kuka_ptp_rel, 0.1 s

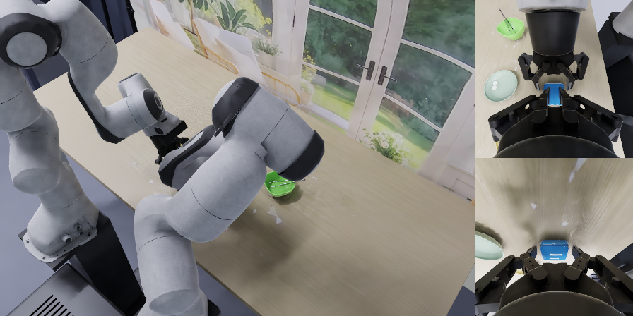R joints -36 36 52 -161 -11 190 64, 319 38 22, 0 50 -86, -100 -1 0, 78. L joints -34 -1 15 -163 -76 150 98, 317 65 72, 1 -51 -86, -100 -1 0, 20. Camera -221 -588 1122, 50 40 -77, 62 -78 0

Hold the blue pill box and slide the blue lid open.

R: PTP_REL {A1 0.02, A2 -0.02, A3 -0.06, A4 0.02, A5 -0.15, A6 -0.01, A7 0.11}
R: GRIP(78.2)
L: PTP_REL {A1 0.02, A2 -0.09, A3 0.01, A4 -0.03, A5 0.10, A6 -0.01, A7 -0.10}
L: GRIP(19.9)
